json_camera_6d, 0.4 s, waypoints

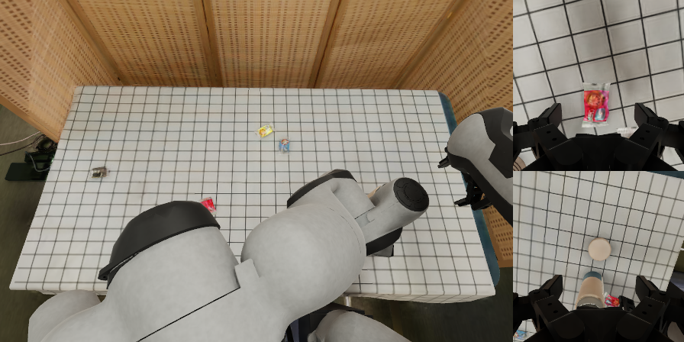R 453 29 648, 0 37 93, 17 92 -37, 85. L 282 180 805, 0 42 91, -98 -20 9, 85. Camera 859, 0 -37 -93
{"right": {"position": [0.453, 0.029, 0.648], "rotation": [0.986, -0.157, 0.062, 0.169, 0.915, -0.366], "gripper": 0.085}, "left": {"position": [0.282, 0.180, 0.805], "rotation": [-0.220, 0.883, -0.415, -0.976, -0.201, 0.089], "gripper": 0.085}}

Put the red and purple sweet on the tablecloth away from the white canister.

{"right": {"position": [0.453, 0.029, 0.647], "rotation": [0.986, -0.156, 0.061, 0.168, 0.915, -0.366], "gripper": 0.085}, "left": {"position": [0.285, 0.186, 0.829], "rotation": [-0.271, 0.892, -0.361, -0.963, -0.250, 0.104], "gripper": 0.085}}
